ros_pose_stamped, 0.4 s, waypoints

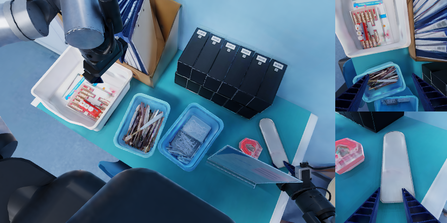R 430 -361 14, 60 54 -59, 67 -74 0, 43. L 344 319 297, 8 17 -98, 99 -16 5, 87. Camera 150 0 867, 27 16 -95, 50 -87 0
right_pose: {position: {x: 0.4297, y: -0.3605, z: 0.0140}, orientation: {x: -0.832, y: -0.320, z: -0.422, w: 0.165}}
right_gripper: {position: 0.0430}
left_pose: {position: {x: 0.3436, y: 0.3190, z: 0.2970}, orientation: {x: -0.758, y: -0.646, z: -0.083, w: 0.039}}
left_gripper: {position: 0.0872}

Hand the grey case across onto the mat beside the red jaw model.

right_pose: {position: {x: 0.4303, y: -0.3608, z: 0.0131}, orientation: {x: -0.832, y: -0.321, z: -0.423, w: 0.163}}
right_gripper: {position: 0.0025}
left_pose: {position: {x: 0.3436, y: 0.3191, z: 0.2971}, orientation: {x: -0.757, y: -0.647, z: -0.083, w: 0.038}}
left_gripper: {position: 0.0876}
